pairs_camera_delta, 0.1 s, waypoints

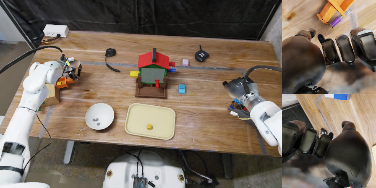R 360 11 765, 23 25 94, 11 95 -28, 36, tips 3 -135 244, 3 -180 245, 13 -139 144, 30 -147 140, 45 -146 122. L -325 -90 1025, 0 51 86, -19 -84 50, 8, tips -35 150 233, -36 166 233, -17 145 149, 0 151 138, 18 158 128. Camera 900, 0 -52 -86

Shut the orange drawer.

R: position x=+0 y=+0 z=+0 rotation rx=-0.1 ry=+0.1 rz=+0.0 grip=+1 thumb thumb_x=+0 thumb_y=-1 thumb_z=+0 index index_x=+0 index_y=+0 index_z=+0 little little_x=+0 little_y=+0 little_z=+0 | L: position x=-6 y=+12 z=+14 rotation rx=-0.1 ry=+0.5 rz=+1.3 grip=-1 thumb thumb_x=+0 thumb_y=-1 thumb_z=+1 little little_x=+0 little_y=+0 little_z=+0
